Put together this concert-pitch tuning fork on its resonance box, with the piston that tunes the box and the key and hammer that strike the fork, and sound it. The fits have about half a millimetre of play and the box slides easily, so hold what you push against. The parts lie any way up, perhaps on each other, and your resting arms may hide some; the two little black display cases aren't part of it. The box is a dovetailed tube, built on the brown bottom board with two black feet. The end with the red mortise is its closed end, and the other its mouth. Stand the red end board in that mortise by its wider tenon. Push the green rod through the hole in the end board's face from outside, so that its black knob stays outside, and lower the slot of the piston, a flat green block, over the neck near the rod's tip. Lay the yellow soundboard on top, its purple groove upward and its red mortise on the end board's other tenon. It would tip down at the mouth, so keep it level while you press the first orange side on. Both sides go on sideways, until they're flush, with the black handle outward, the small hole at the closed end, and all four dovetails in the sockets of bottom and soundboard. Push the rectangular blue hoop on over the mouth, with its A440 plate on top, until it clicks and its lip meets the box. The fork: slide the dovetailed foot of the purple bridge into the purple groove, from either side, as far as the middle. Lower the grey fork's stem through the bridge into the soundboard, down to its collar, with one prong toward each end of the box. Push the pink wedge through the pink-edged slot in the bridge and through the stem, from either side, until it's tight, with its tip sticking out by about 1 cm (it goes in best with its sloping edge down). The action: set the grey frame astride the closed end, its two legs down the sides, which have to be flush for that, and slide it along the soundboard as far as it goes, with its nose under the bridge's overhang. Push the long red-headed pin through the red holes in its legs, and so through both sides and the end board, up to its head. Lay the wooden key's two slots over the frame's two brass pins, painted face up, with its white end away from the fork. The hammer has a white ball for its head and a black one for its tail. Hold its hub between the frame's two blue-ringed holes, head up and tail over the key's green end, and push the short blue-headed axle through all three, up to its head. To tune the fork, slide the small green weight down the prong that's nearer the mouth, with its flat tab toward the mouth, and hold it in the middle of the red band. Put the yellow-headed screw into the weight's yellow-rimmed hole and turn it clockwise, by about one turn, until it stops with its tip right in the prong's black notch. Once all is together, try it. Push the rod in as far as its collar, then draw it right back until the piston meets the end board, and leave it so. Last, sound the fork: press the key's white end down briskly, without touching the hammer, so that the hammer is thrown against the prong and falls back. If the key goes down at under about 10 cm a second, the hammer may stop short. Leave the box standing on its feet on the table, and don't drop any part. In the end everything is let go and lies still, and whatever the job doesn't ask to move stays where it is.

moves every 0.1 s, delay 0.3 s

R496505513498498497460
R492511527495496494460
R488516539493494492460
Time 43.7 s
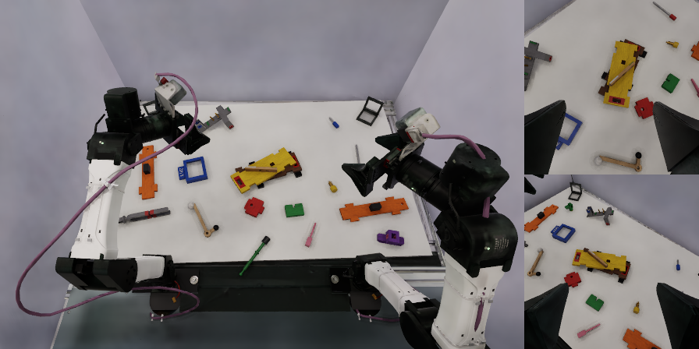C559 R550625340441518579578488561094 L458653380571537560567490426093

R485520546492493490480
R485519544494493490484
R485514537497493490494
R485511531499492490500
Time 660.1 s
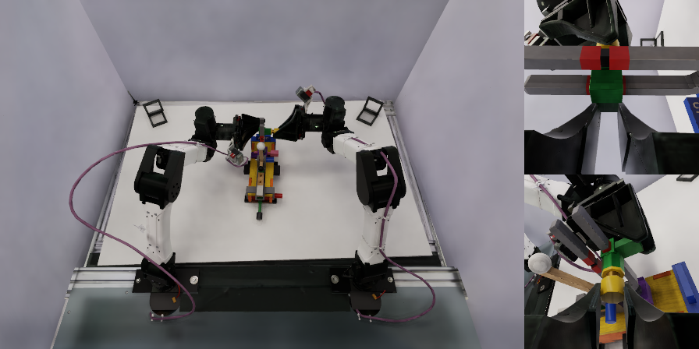C559 R509691406400502507507552585022 L502691414600499495501600498020

R500499499468501501500
R499499500468501502500
R500499500468501502500
R500499500468501502500
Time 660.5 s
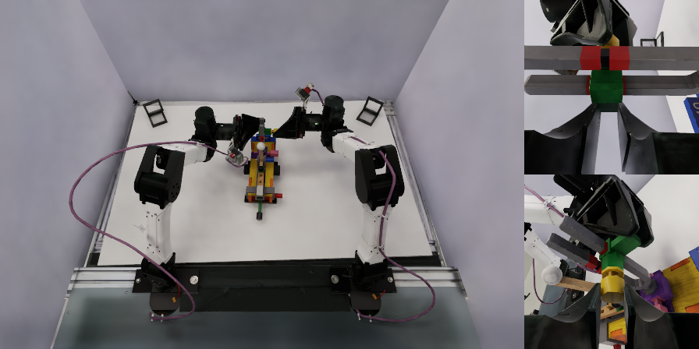C559 R509691406400503507506576565022 L502691414600499495501600498020

R500499501469501501500
R499499501470501501500
R499499501470501501500
R500499501470501501500
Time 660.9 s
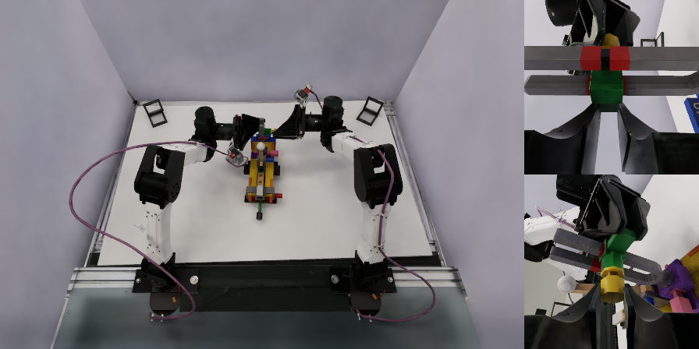C559 R509691406400503507505590543022 L502691413600499494501600499020

R500499501469501501500
R500499502469501501500
R499500502469501501500
R500500502469501501500
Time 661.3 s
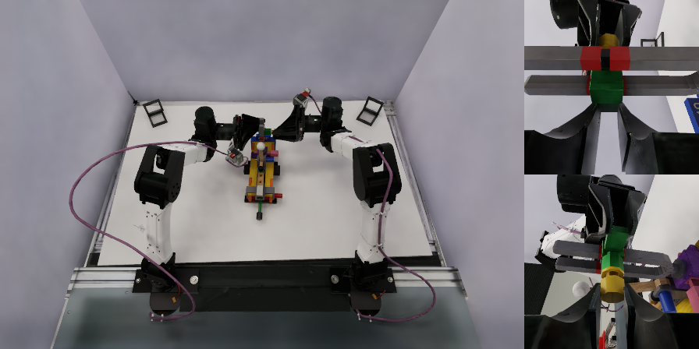C559 R508691406400503506504599515022 L502691413600499494501600499020

R500500502469501501500
R500500502468501501500
R499500502469502501500
R499500502469502501500
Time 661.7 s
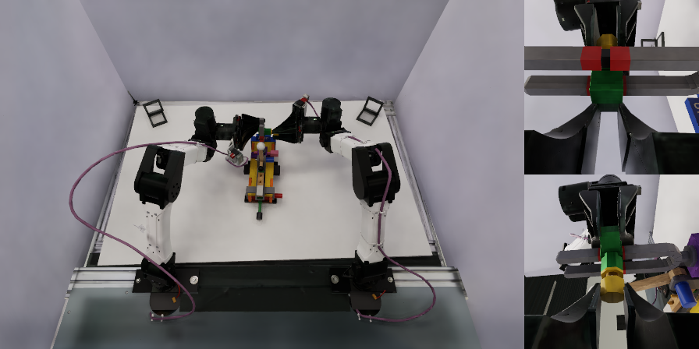C559 R508691406400504506503600491022 L502691413600499494501600499020

R500501501477502501500
R500502501485502501500
R500502502492502501500
R500502501497502500500
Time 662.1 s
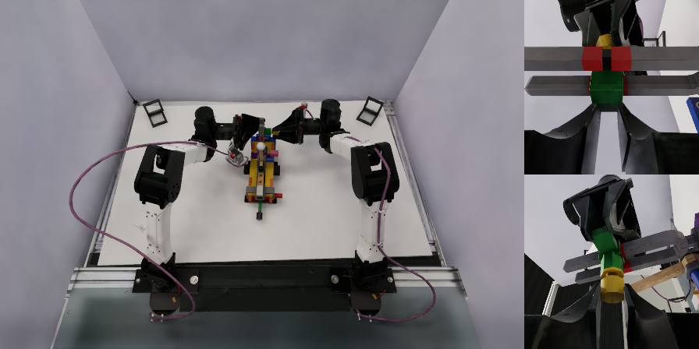C559 R508691406400504504502593464022 L502691414600498495501600500020

R500502501
R500502501
R500502501
R500502501
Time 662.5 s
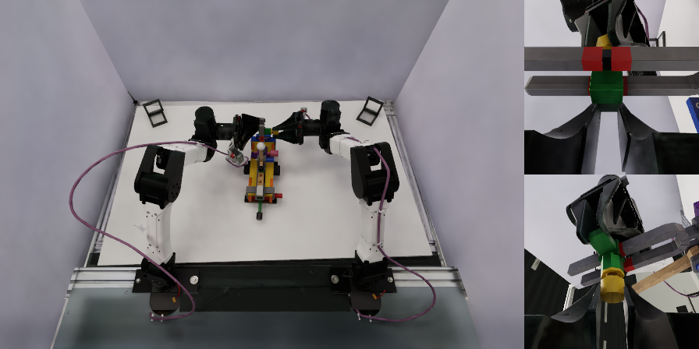C559 R508691406400504504502589455022 L502691414600499495501600500020

R500502501
hold
hold
hold
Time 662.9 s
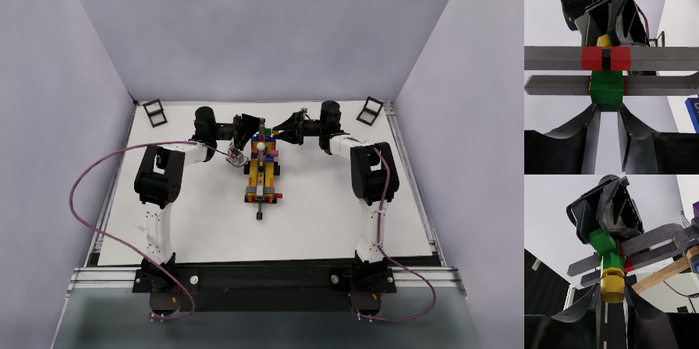C559 R508691406400504505501589455022 L502691414600499495501600499020

hold
R500501500499500500516
R500501500499500500516
R500499501500500500513
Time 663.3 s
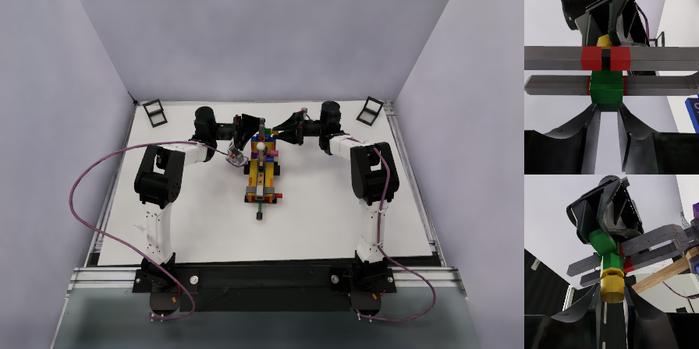C559 R508691406400504505501590456022 L502691414600499495501600499020

R500494502
R500494502
R499494502
R499494502
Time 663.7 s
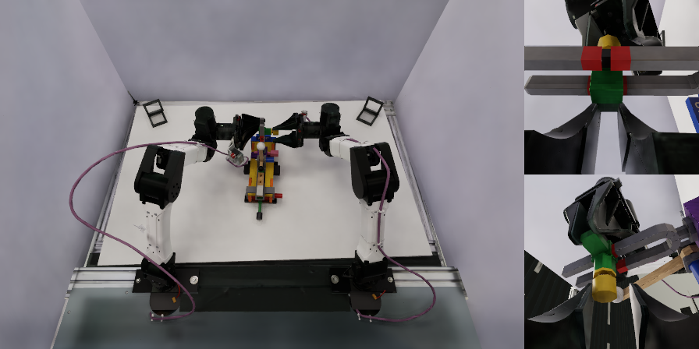C559 R508693405400504505501588453038 L502691414600499495501600499020

R501495503
R503495504
R502496504525499500500
R502497504547499499500
R502498503566498498500
R502499503576498497500
R502499502581498497500
R502495502585497497500
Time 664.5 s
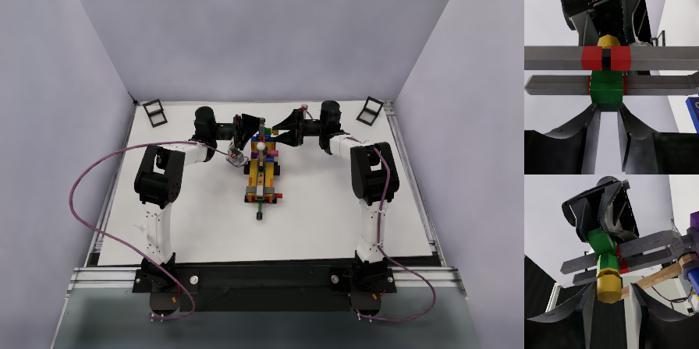C559 R508692406400504505502596473038 L502691414600499495501600499020

R502493500586497497500
R502492500587497497500
R502491500588497497500
R502493499587497497500
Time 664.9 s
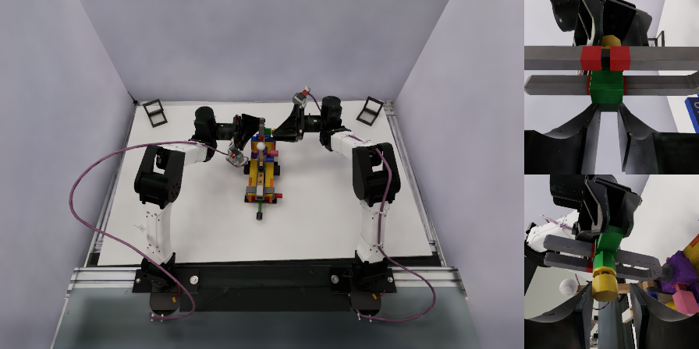C559 R509694406400504505506591542038 L502691414600499495501600499020

R501494499587498497500
R500495500586498497500
R498494500587497497500
R497491501589497497500
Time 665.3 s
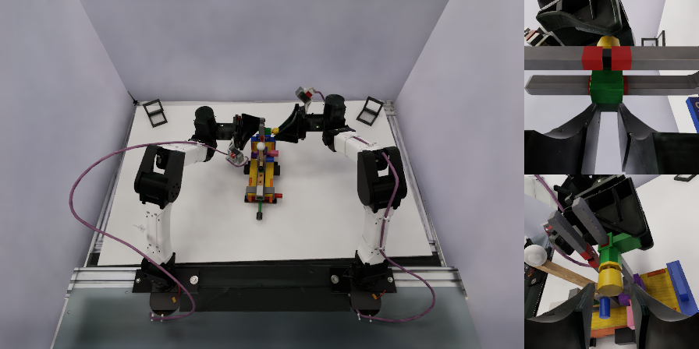C559 R510692406400504506507534594038 L502691414600499495501600499020

R497488501590497498500
R497487500590497498500
R497485500568498499500
R497484499546498499500
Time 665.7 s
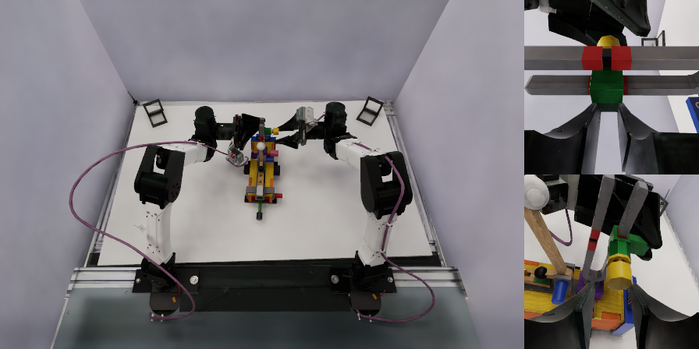C559 R510695406400505506503452588038 L502691414600499495501600499020

R496483497526498500500
R496485495515498501500
R496487494509499501500
R497488494506499501500
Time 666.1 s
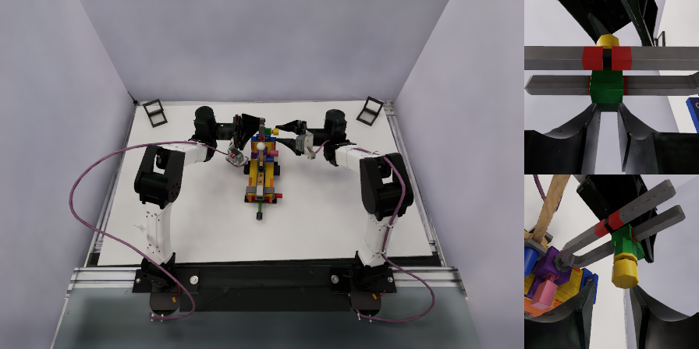C559 R511695407400505507499415552038 L502691414600499495501600499020

R498490494504499501500
R499495496
hold
R500504499
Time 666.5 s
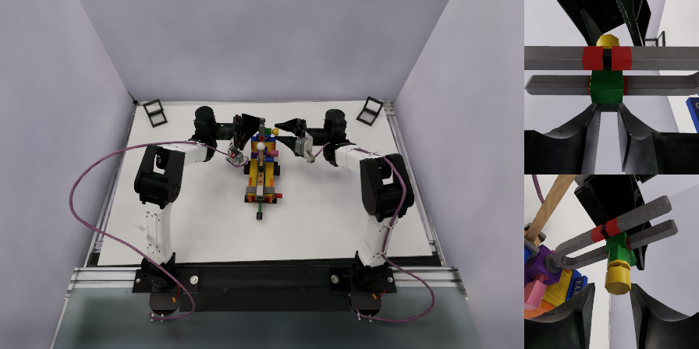C559 R510692406400504507499411545038 L502691414600499495501600499020

R500504500
R500503500
R500503500
R500503500
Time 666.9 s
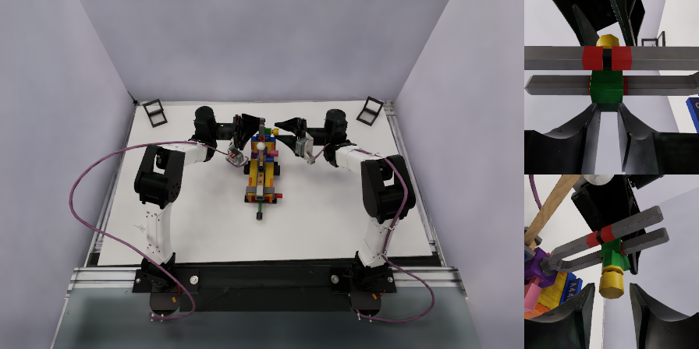C559 R510691406400504507500410543038 L502691414600499495501600499020

R500503500
R500503500
R500502500
R500502500
R500502501499500500495
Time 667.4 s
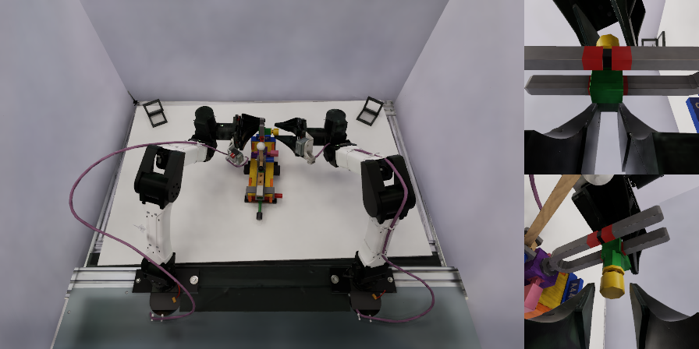C559 R510691405400504507500410544038 L502691414600499495501600499020

R500502500499500500495
R500502500499500500494
R500502501500500500494
R500502501500500500495
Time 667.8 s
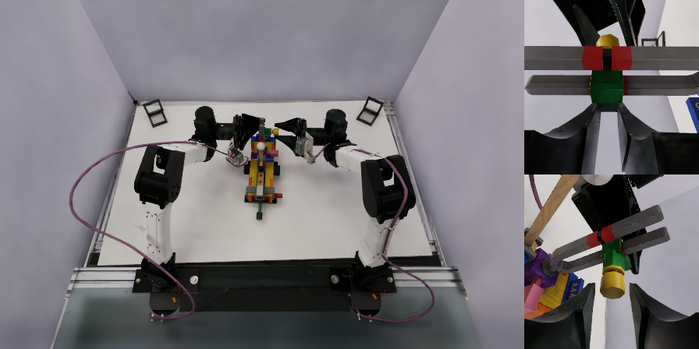C559 R510691405400504507500411545036 L502691414600499495501600499020

R500502501500500500494
R500502500500500500494
R500502501500500500494
R500502501500500500494
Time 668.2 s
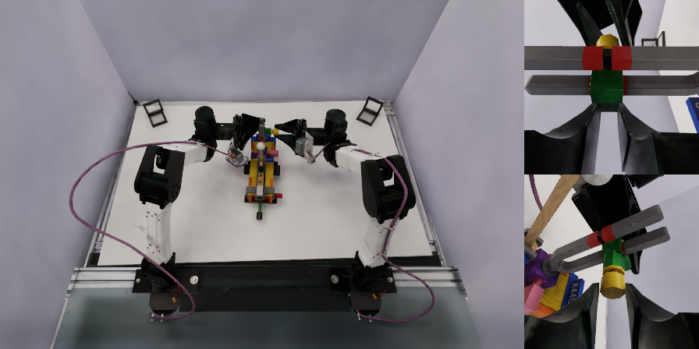C559 R510691405400504507500411545028 L502691414600499495501600499020

R500502500500500500494
R500502500500500500495
R500502500499500500495
R500502500491500500507
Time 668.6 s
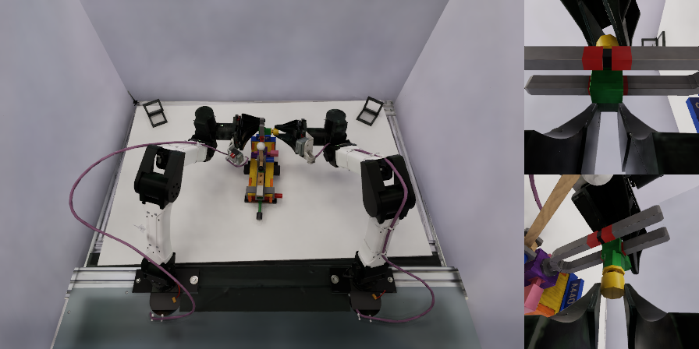C559 R510691405400503507500410545024 L502691414600499495501600499020

R500502500483500500500
R500502500475501500500
R500501501470501500500
R500501501467501501500
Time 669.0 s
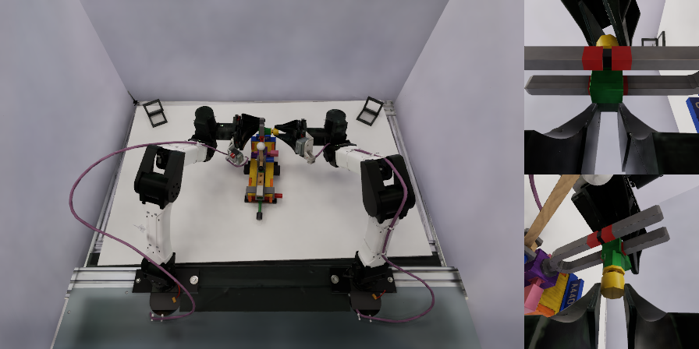C559 R510691405400503507500411546024 L502691414600499495501600499020

R500501501466501501500
R500501500465501501500
R500501501465501501500
R500501501465501500500
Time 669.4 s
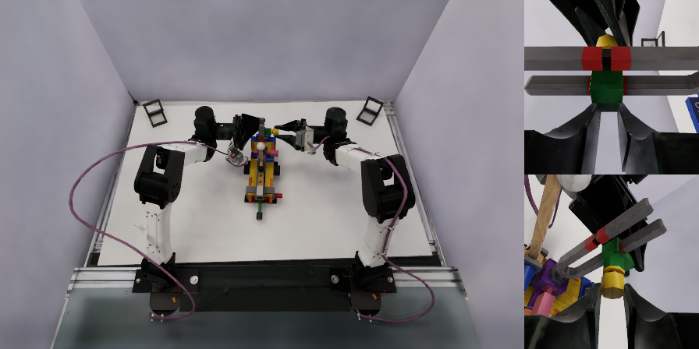C559 R509691405400503507502423564024 L502691414600499495501600499020

R500501501465501500500
R501501501465501500500
R501501500465501501500
R501501500465501501500
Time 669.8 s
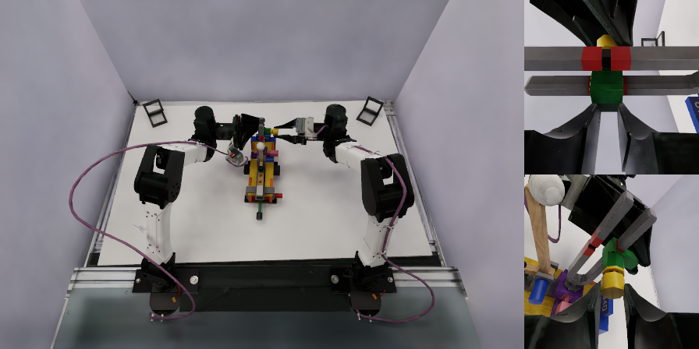C559 R509691406400503507504445583024 L502691414600499495501600499020

R501501500465501501500
R501501501466500501500
R501501501466500501500
R500501500466501501500
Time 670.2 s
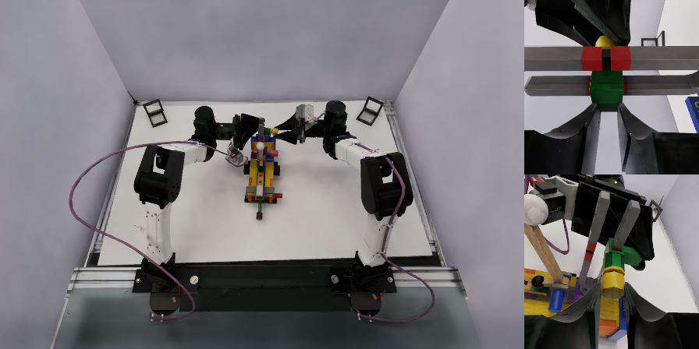C559 R509690406400503507506471595024 L502691414600499495501600499020

R500501500466501500500
R500501500465501500500
R500501501465501500500
R500501500464501500500
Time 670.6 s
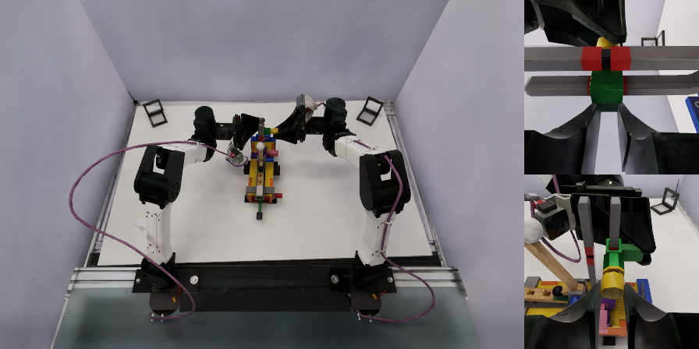C559 R509691406400503506506498600024 L502691414600499495501600499020

R500502500464501500500
R500502499471501500500
R500501499479501500500
R500501499487500500500
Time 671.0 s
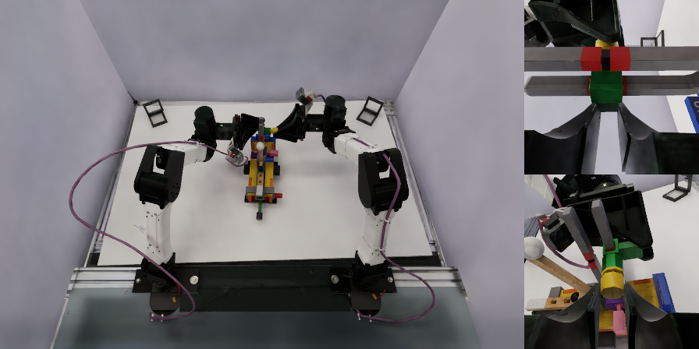C559 R509690407400503506507525597024 L502691414600499495501600498020

R500501500491500500500
R500501500494500499500
R500500501495500499500
R500500501497500499500
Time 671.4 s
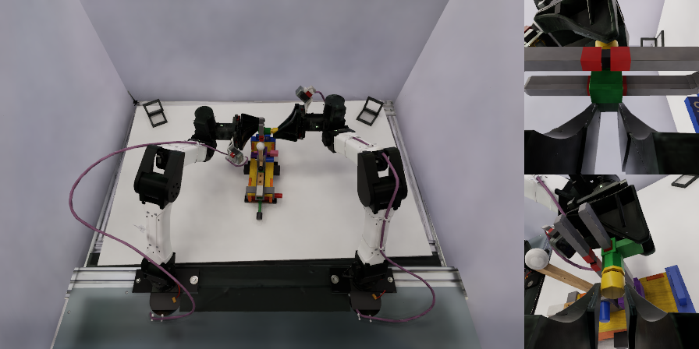C559 R509691406400503507508541591024 L502691414600499495501600498020

hold
hold
hold
hold
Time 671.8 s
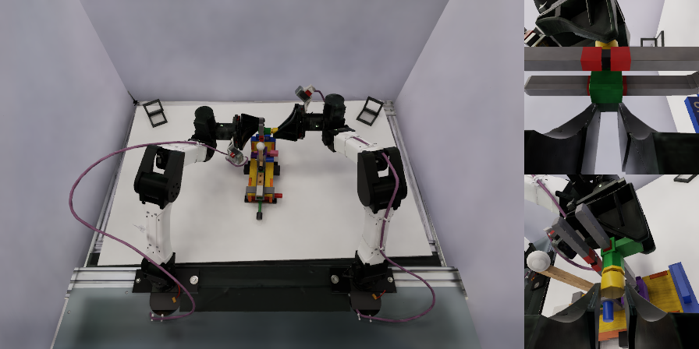C559 R509691406400504507508545589024 L502691414600499495501600498020

hold
hold
R500500501501500500517 L500499500501500500533
R500500501501500500517 L500499500501500500533
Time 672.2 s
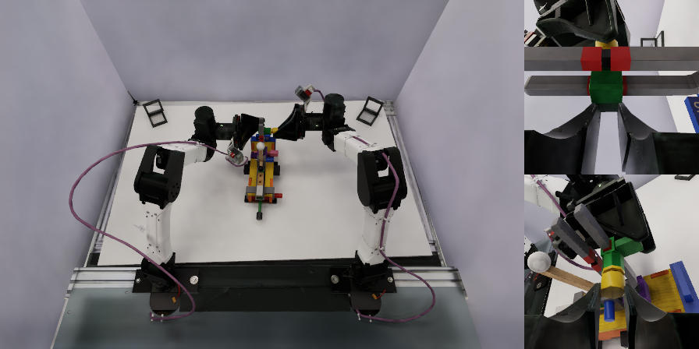C559 R509691406400504506508546588024 L502691414600499495501600498020

R500499501502500500514 L500501500500500500526
R501494501504500501500 L500503500
R501491500505500501500 L500504500496500501500
R500492500505500501500 L500504500496500501500
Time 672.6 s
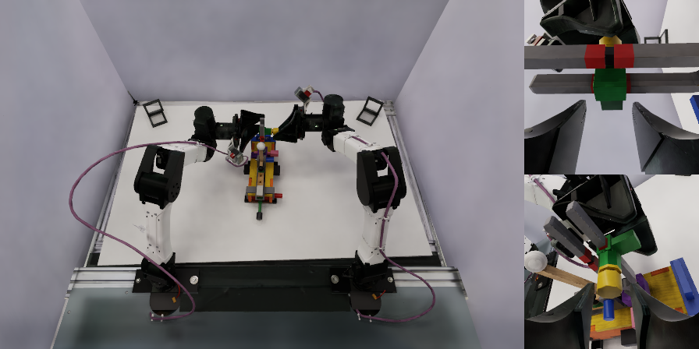C559 R509693406400505506508549587040 L502690414600498495502600502052

R500492500504500501500 L500504500496500501500
R510492500504500501500 L489504502497500501500
R521492499503500501500 L478503504
R530493497 L464502506
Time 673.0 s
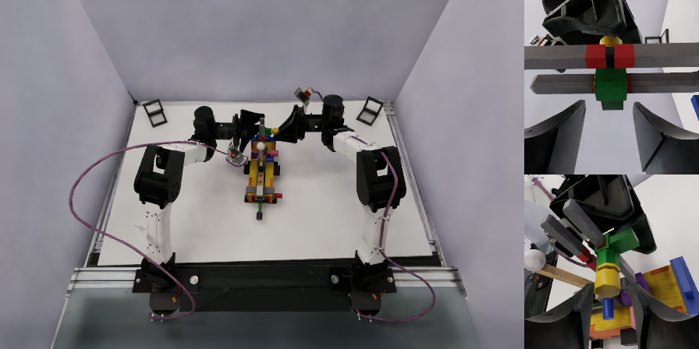C559 R509693406400505506508549587040 L502690414600498495502600502052

R536493496 L452502508497499500500
R531496479497504499500 L459503509490499501500
R522501462491507497500 L473505507483499502500
R511504461490506497500 L489507502483500502500
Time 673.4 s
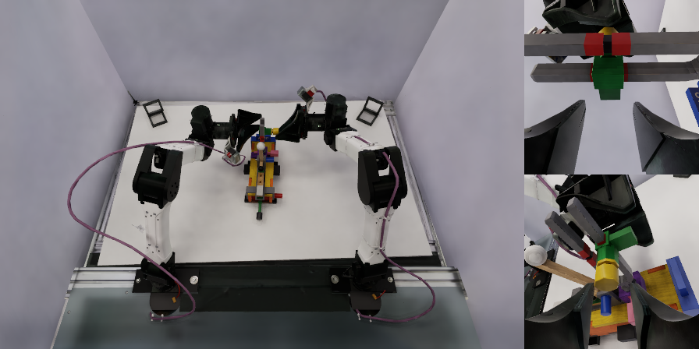C559 R513692407400504507508546589040 L497690415600499495501600501052

R506503463489509496500 L496506500481500502500
R503508465488512495500 L496502502481499502500
R502516462484514494500 L496499503482498502500
R499517458483515494500 L496499504480497503500
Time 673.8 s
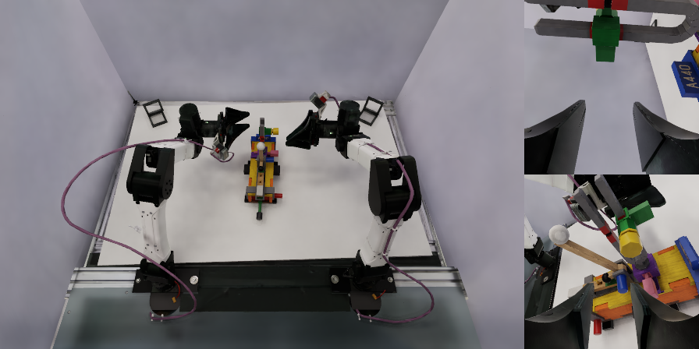C559 R519690399401505511512548587040 L489692418600500498500599490052

R497517459482516494500 L495500504479497503500
R498519462482515494500 L495501503480497503500
R497523463480516494500 L494503502479496503500
R496526464479517493500 L494505500477495504500
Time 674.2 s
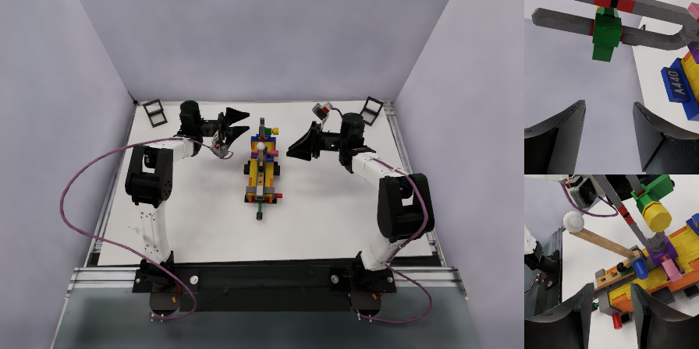C559 R520692388403511522524554581040 L489693418600502498498597475052

R497528468480516494500 L494504500479496503500
R495531467479517494500 L493502499478495504500
R495533469479519493500 L493502497477496504500
R495532474481517494500 L493502497480496504500
